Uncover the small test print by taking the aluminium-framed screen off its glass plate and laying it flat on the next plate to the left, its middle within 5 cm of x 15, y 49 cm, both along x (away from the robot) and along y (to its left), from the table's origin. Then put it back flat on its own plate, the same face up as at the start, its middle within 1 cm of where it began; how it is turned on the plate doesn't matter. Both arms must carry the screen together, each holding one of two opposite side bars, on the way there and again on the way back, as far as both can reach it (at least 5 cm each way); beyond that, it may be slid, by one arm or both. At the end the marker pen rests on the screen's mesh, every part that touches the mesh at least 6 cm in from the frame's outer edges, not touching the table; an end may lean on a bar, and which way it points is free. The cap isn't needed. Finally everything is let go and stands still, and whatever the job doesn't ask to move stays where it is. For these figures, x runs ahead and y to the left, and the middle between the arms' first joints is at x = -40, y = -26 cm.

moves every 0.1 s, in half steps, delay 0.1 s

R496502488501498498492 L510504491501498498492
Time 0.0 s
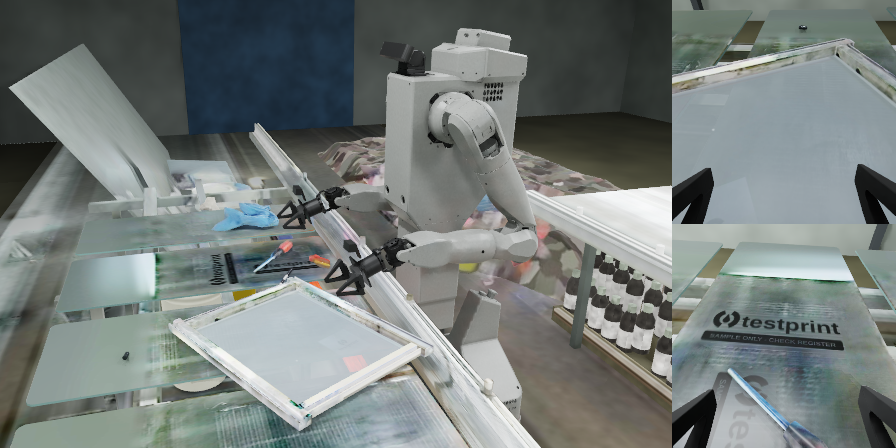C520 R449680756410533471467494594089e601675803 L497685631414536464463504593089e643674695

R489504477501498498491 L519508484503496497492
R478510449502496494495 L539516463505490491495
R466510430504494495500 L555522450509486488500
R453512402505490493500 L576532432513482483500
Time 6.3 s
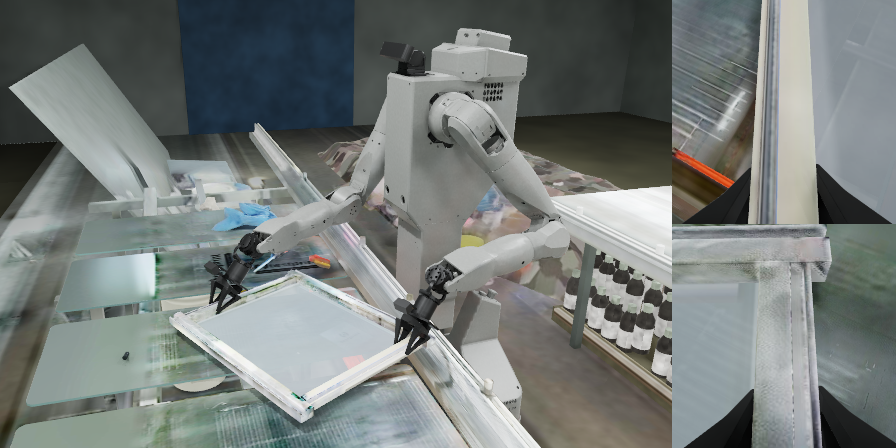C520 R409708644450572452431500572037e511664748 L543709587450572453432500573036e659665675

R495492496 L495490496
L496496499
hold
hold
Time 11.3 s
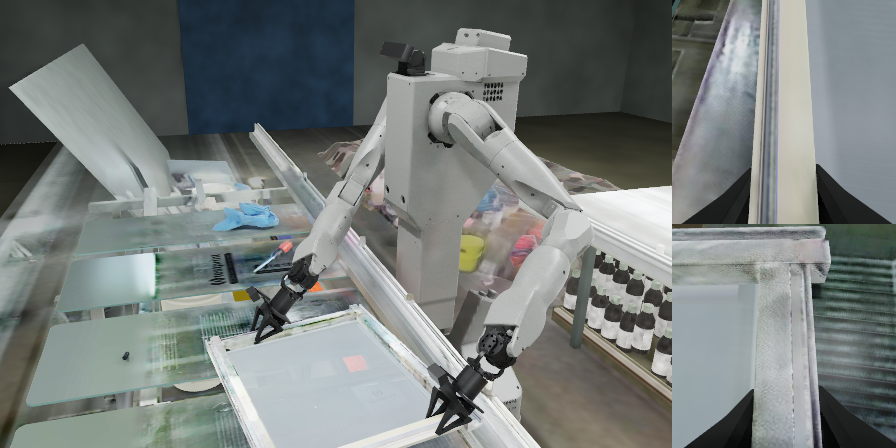C520 R445712608438573470458502591037e514651724 L553709511436571470460502591036e649639611

R499502497 L510512495
R499506497499498502490 L508512496
R501512498 L510516497501496498490
R502516501 L511518498
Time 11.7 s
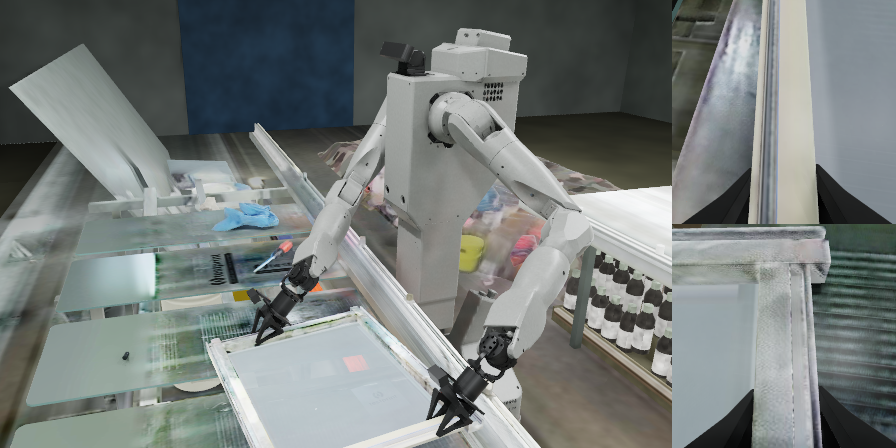C520 R445713608438572470458502591037e513650724 L553710510436570470460502591036e649639611

R504520500 L513520499501496496490
R504514500 L514516497
R506512500 L514514497
R507512503 L515514499504498495490
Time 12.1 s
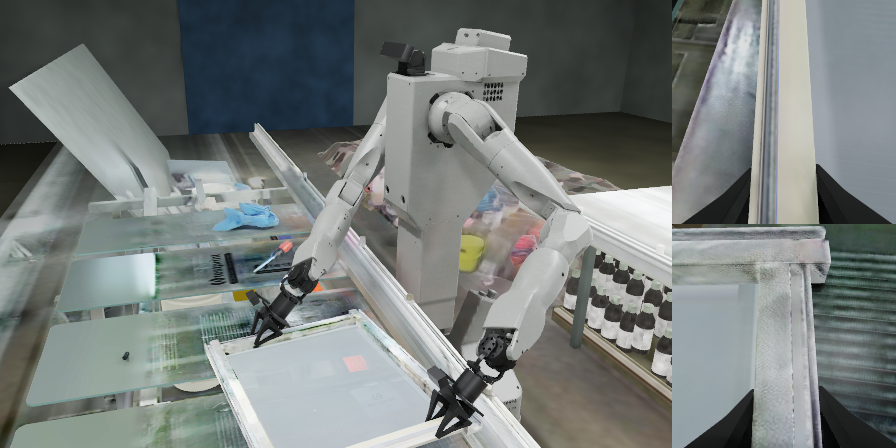C520 R444714607437571469458503591037e514650723 L552710510435570469459503591036e648640612

R507512503 L513514499502498494490
R507512505 L513512499
R507512505e494500504 L511508498
R507510505 L509506499
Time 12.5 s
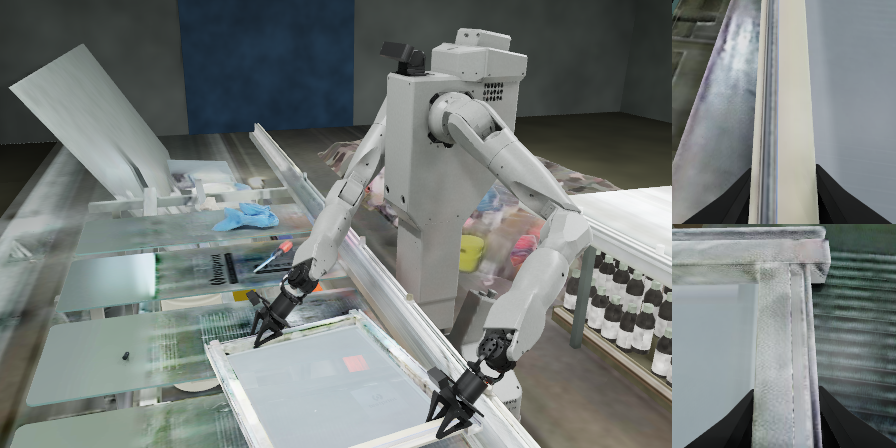C520 R444714607437571469458503591037e514649723 L553711510436570469459503591036e648640611

R502508505 L506504500
R502508505
R502508505
R501506503
hold
R502504501
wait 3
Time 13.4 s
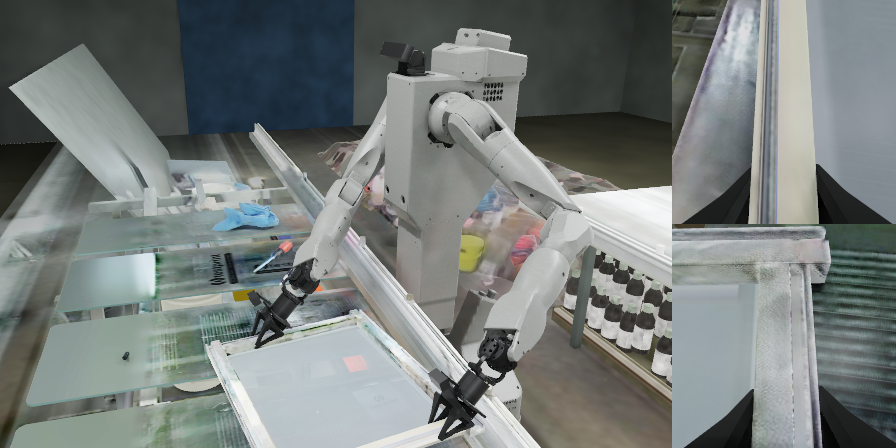C520 R445714607437571469457502590037e513649723 L554712511437571470459502591036e649640612

R502502501498500499537
R502502501498500499537
R499502504500500500532
R495498502501500503511
R497498501
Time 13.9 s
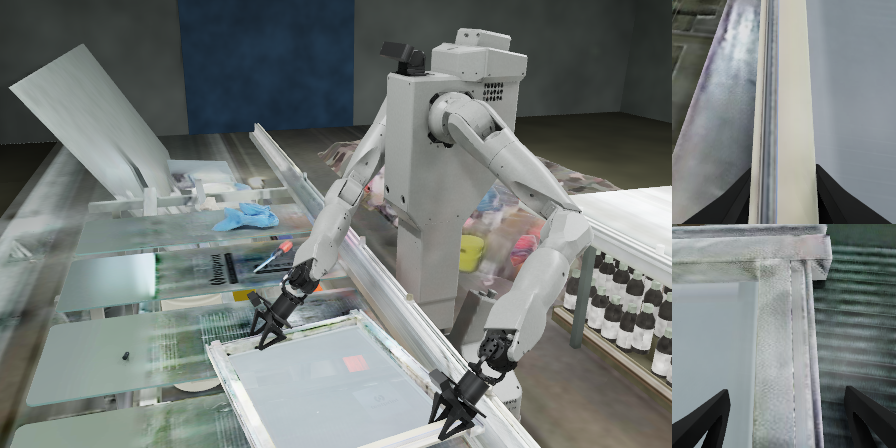C520 R445715607438572468457503590072e513649723 L554712511437572470459502591036e649640612

hold
hold
R499486502
R500474500
R499452502 L503500491
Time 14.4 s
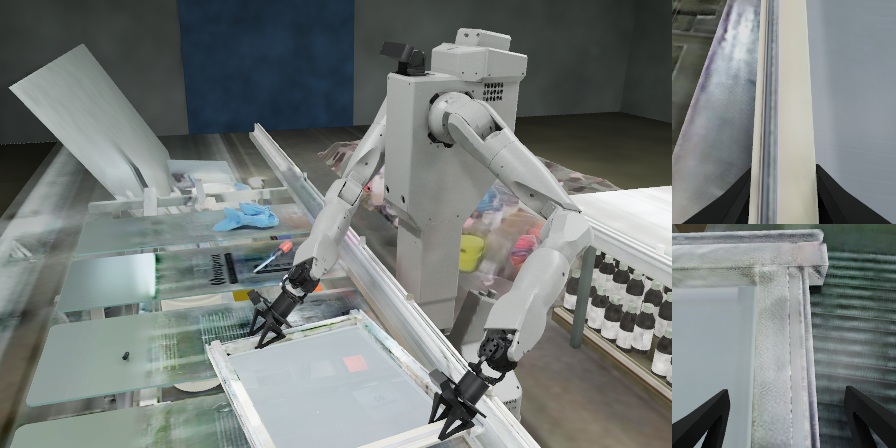C520 R445712607437571468457503590072e512650725 L554712511437572470459502591036e648640611

R499436504 L509500482500498500490
R495444530 L518498462498496499490
R492460555 L525498450496494500490
R486486595502496501500 L532494431494492500490
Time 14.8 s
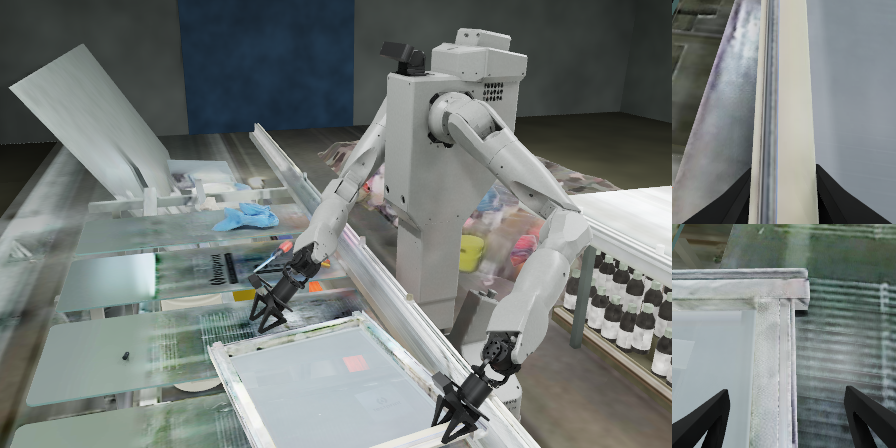C520 R445700609437570467457503590072e508652731 L556713507437572470459502591036e647639610

R485512627504496500500 L539494418493490497490
R485520650504496500500e489564650 L540492410491490497490
R485518665504494500500e502564661 L541488407489490496490
R488514670503494499500e513560665 L543488407489490496490
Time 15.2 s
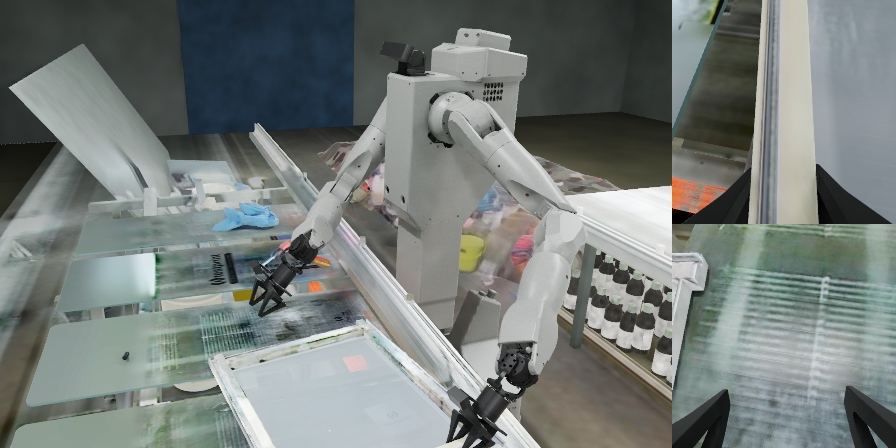C520 R443699628438571466454502589072e504660751 L563713495439572467455503589036e641638605

R489514673503494499500e519550665 L545490408489488496490
R490512658503494499500e524540648 L542492415489488496490
R492512642504496500500e526530629 L538492422489490496490
R496512601e527522589 L529500440491492497490
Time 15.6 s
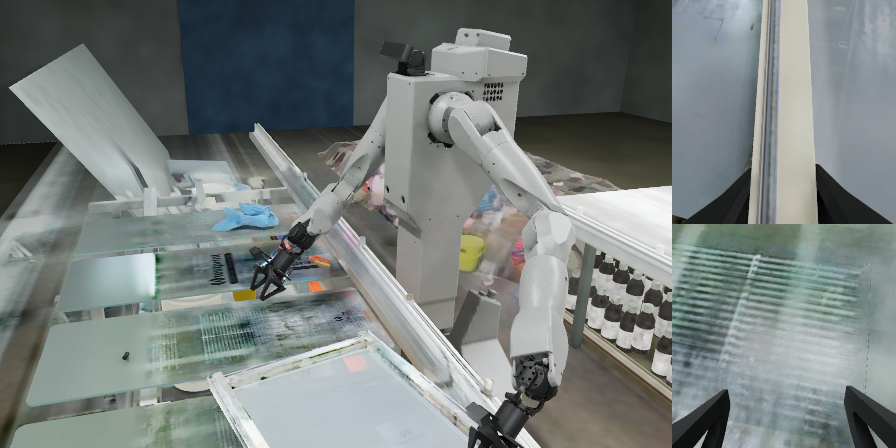C520 R440700657439571465451501587072e507668776 L570713480441571461451506587037e630636600

R502512558502498501500 L522508453495494496490
R510508514 L517516466495494496490
R507498498 L516520474497494497490
R501498498e519510490 L514514480495494496490
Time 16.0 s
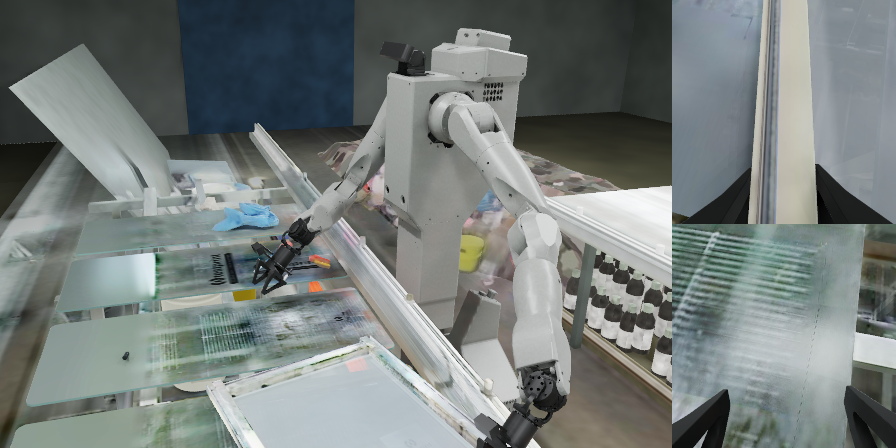C520 R440702665439571466451500587072e510670785 L572715475441571461450506587037e621636597

R501498498e519510490 L512508485495494496490
R506500496 L513506488495494496490
R511506493 L517508489495494496490
L517508489495494496490
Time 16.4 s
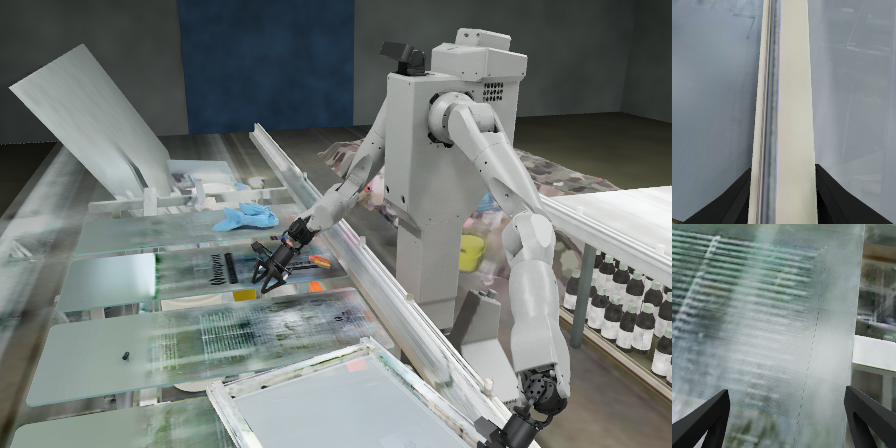C520 R441702665439571465450500587072e511671785 L571715475441571461450506587037e618636596

R493496502 L517508489495494496490
R497498501 L514506490495494496490
L511506493
L506506502
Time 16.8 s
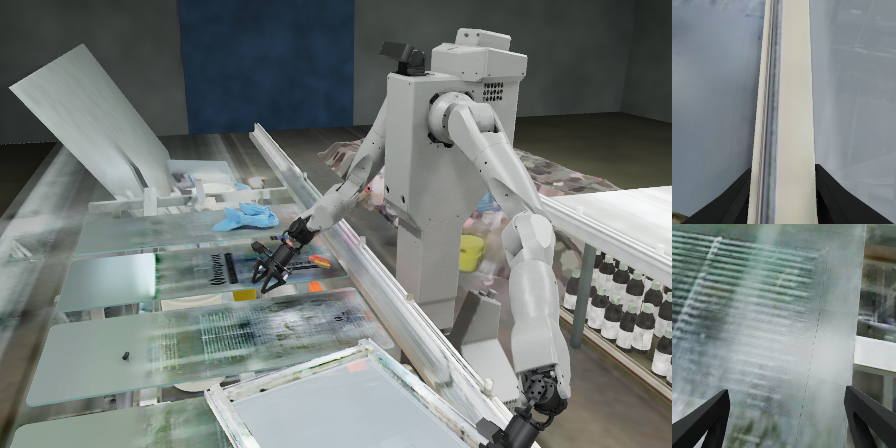C520 R440701665439571465450500587072e511671785 L572715473442570458448508585037e618636596

L501504503
L501504503
hold
L503504503
hold
L501502503501502498536
L501502503501502498536
L499500504502502501532
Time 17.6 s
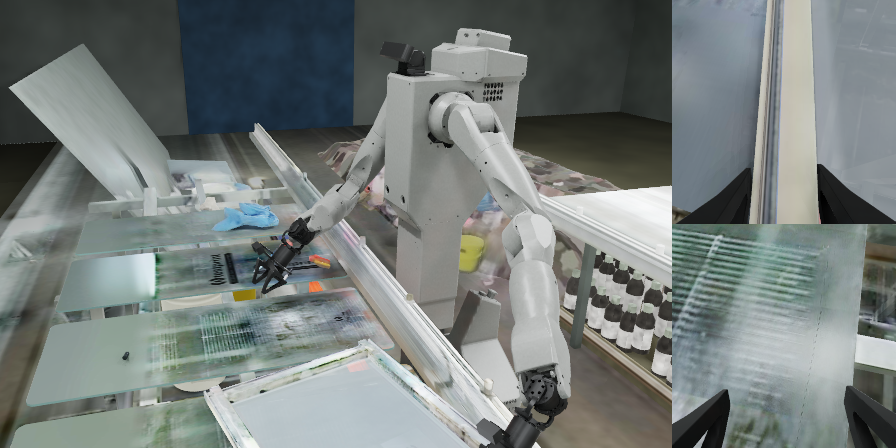C520 R440702665439571465450500587072e512671784 L574715471445570455447513584061e618636596

L489502511507502505512
L490504509
L495504507
L495500502
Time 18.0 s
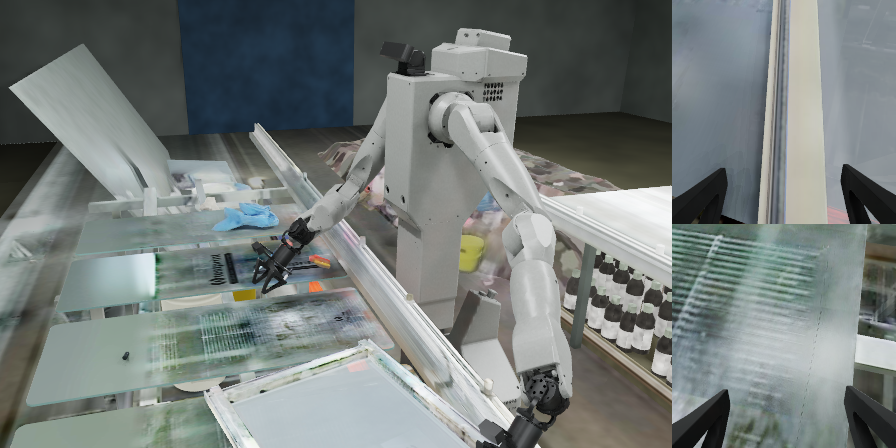C520 R440702665439571465450500587072e512671784 L574715472444570456447511584072e619636596

hold
L497486501
L499472502
L500460504
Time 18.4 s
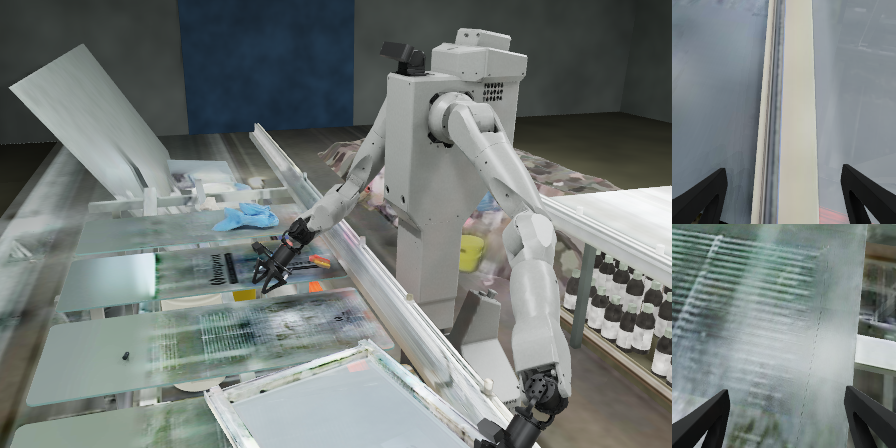C520 R440701665439571465450500587072e512671784 L573714473443570458447508585072e620635596

L506464502
L501456503
L500468504
L481478523
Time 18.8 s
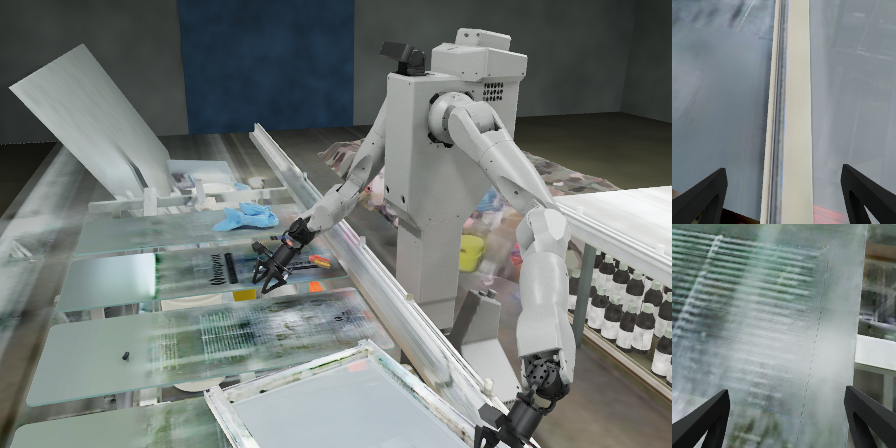C520 R440701665439571465450500587072e512671784 L572705473443570457447509585072e628633597

L481488523
L462488544
L437498571
L410504599504504501500
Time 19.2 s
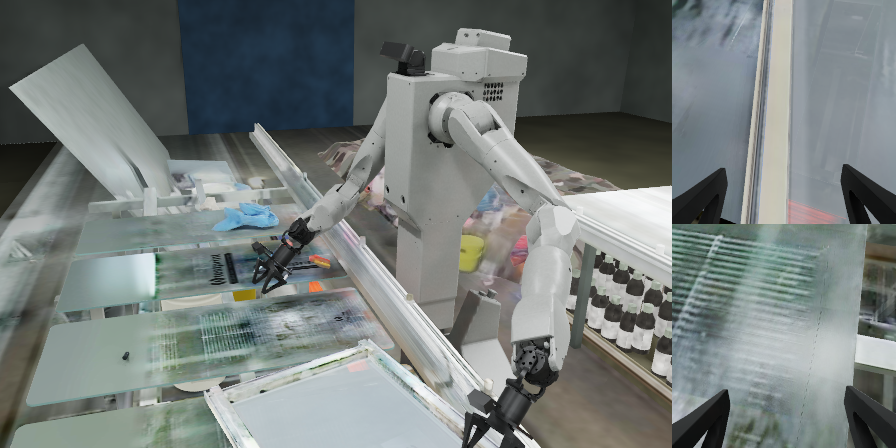C520 R440701665439571465450500587072e512671784 L565700479444570455446510584072e636634600

L397516615506506502500
L400518612506502502500
L398508607
L394502606503502503500
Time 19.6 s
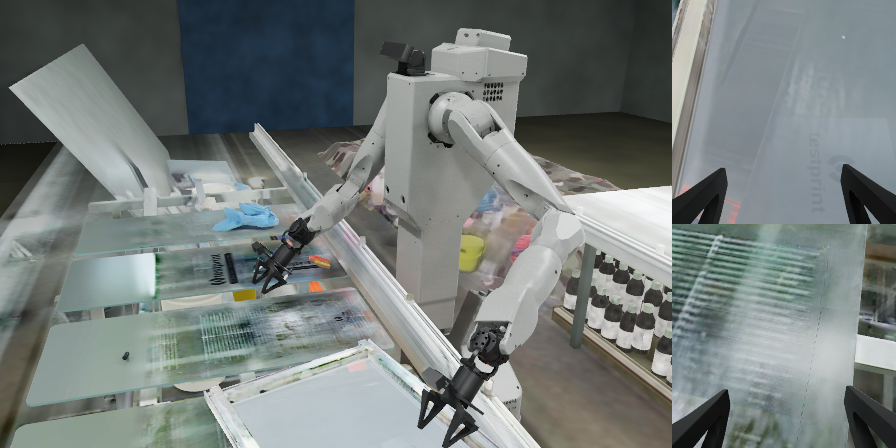C520 R440701665439571465450500587072e512671784 L545702500444571458447508585072e640640607

L392502605505502504500
L388502606504502506500e470558540
L389498604e463560542
L388498606502500505500
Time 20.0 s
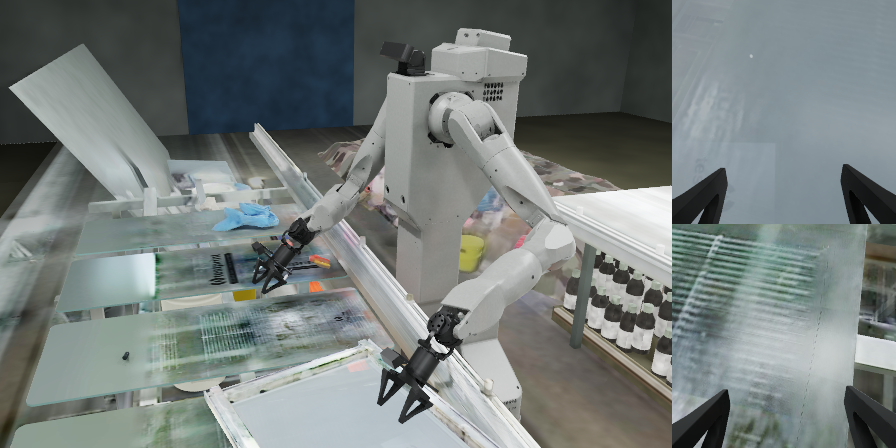C520 R440701665439571465450500587072e512671784 L525703520442571460448506585072e636650614

L388498606
L389496604504502506500
L388494601504502506500
L390494600e441538527
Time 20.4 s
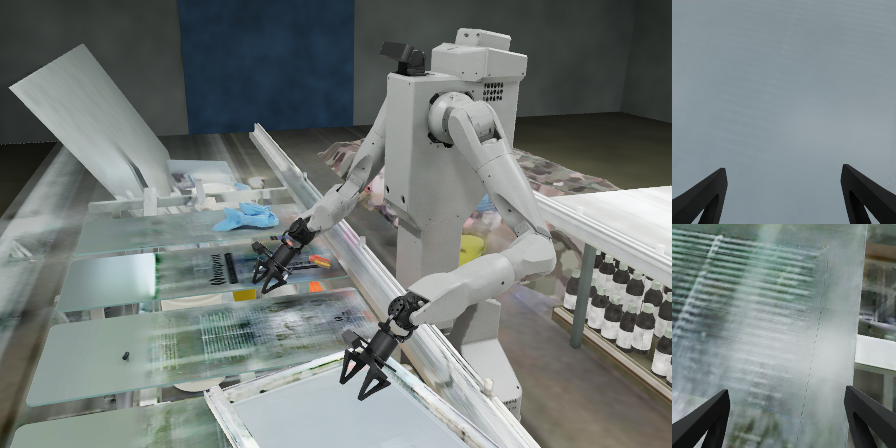C520 R440701665439571465450500587072e512671784 L504704541441571461448503585072e627660622

L389494602e438534524
L389494602505502504500
L404488580
L416488571
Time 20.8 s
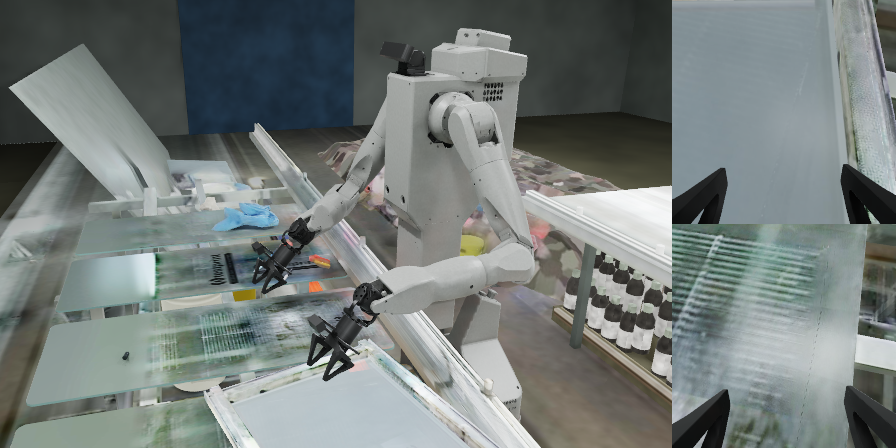C520 R440701665439571465450500587072e512671784 L484705560441571463448501585072e616666627

L442492553e466508505
L461496535e482496491
L485494507
L496488488
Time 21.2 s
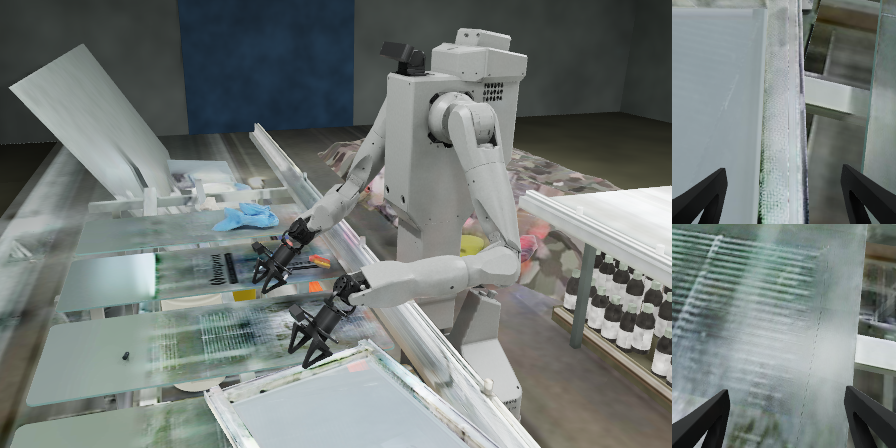C520 R440701665439571465450500587072e512671784 L476706570440572465449500586072e610669629

L496492492
L500496494
L501498498
L501498498
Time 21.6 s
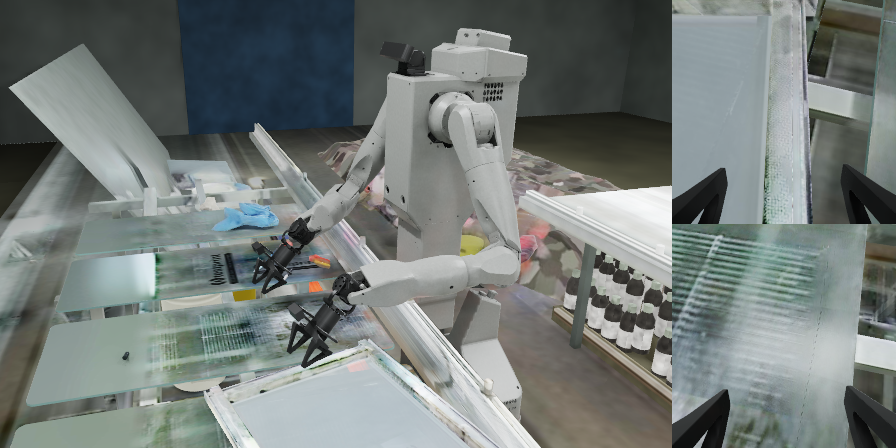C520 R440701665439571465450500587072e512671784 L476704569440571464448500586072e609668629

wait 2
L500508500
L499516502
L500530504502502501500
L502544507e511488483
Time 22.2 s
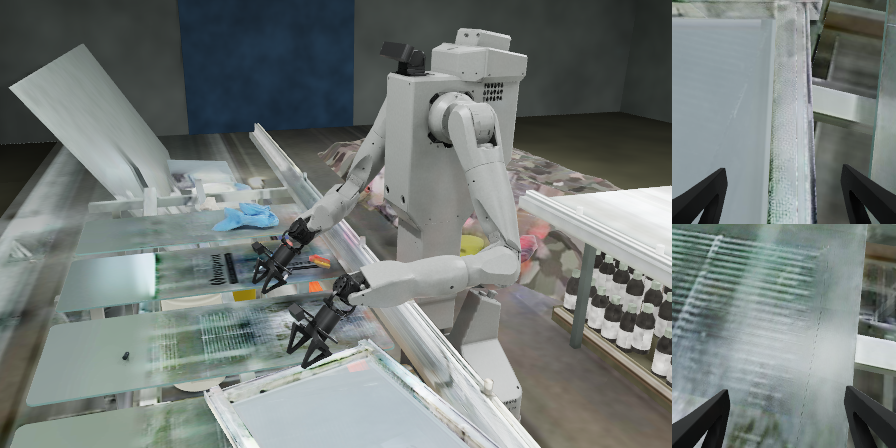C520 R440701665439571465450500587072e512671784 L476705568439570463448500585072e610668628

L504546508e510486480
L504536500
L505522493
L502518501
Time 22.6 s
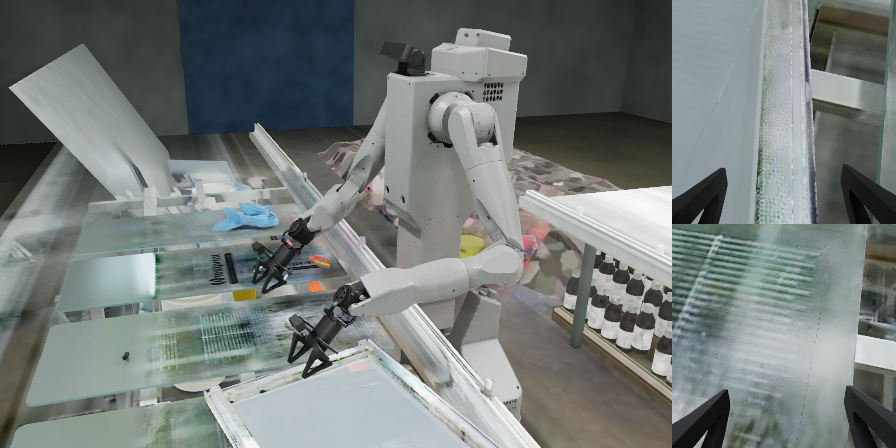C520 R440701665439571465450500587072e512671784 L476713569439571464448500586072e611667626

L498512506500502500460e503494493
L499508504500502500460e503494491
L500502500500502500460
L501498498500500500462
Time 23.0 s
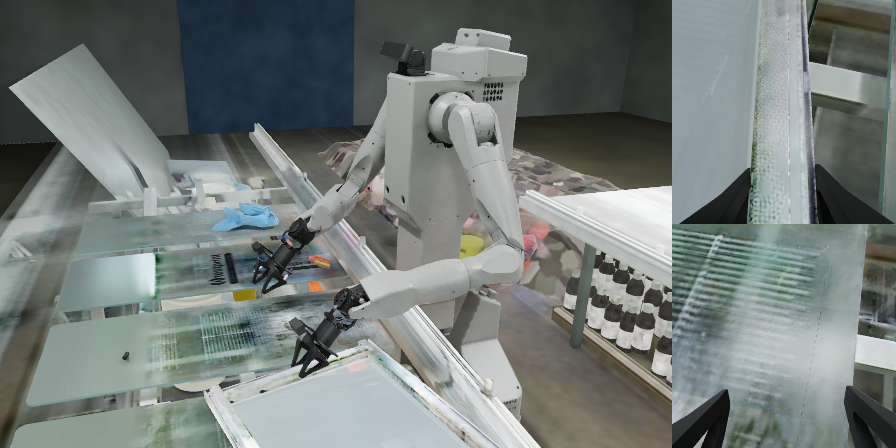C520 R440701665439571465450500587072e512671784 L476715570439571464449500586037e611666625

L501500498500500500464
L499500497500500500464
L501500498500500500464
L500498500
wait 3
L499490502
L498480506
L493476523504500501490
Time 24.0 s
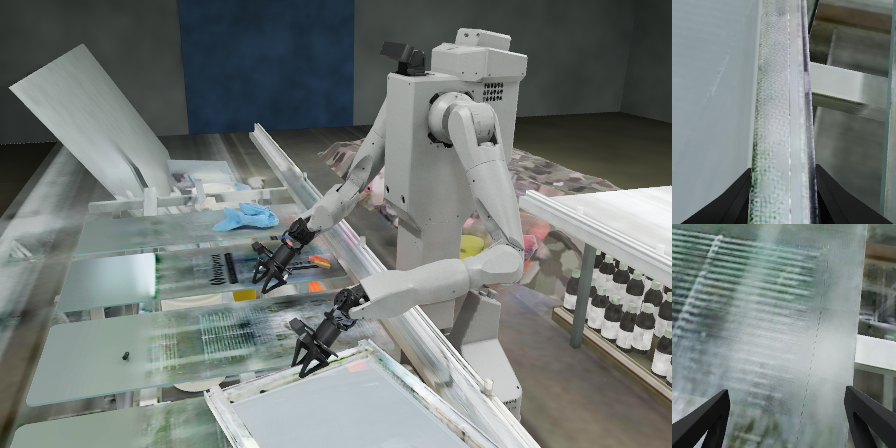C520 R440701665439571465450500587072e512671784 L476715570440572465450500586037e611667626

L485470539
L474472565502500505490e500506511
L466480585502502507490e496510516
L462482597500504506490
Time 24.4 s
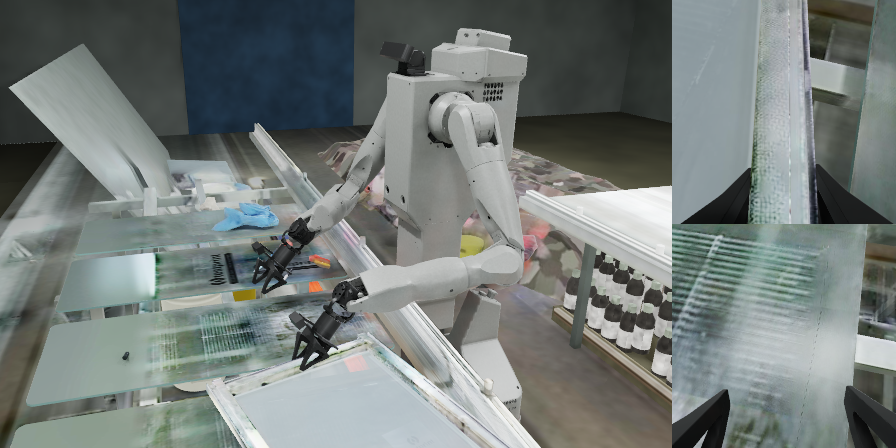C520 R440701665439571465450500587072e512671784 L476714578441573465448499586037e612668628

L461478594500504506490
L457476597502504507490
L459478598502504507490
L462478586500502506490e482512521
